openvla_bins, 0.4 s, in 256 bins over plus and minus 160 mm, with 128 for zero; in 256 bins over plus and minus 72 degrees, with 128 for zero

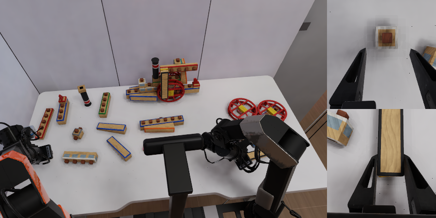R 320 183 867, 65 29 70, 32 74 -59, 31. L -454 173 851, -16 17 97, 95 -24 19, 55. Camera 830, 0 -62 -78

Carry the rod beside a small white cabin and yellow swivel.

128 129 128 128 128 128 0 128 128 128 128 128 128 142
